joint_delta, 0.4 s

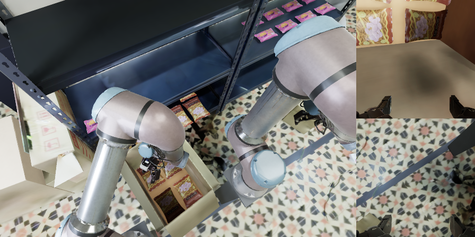R joints -9 -86 138 -142 -90 -65, 76 -660 595, 1 -1 -100, 55 83 0, 87. L joints 37 -33 117 -133 -91 215, 281 111 321, -40 53 -75, -91 -15 38, 87. Camera 9 74 1481, 39 -22 -89, -49 -87 0

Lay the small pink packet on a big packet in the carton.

R500500500500500500499 L524240524703662424501
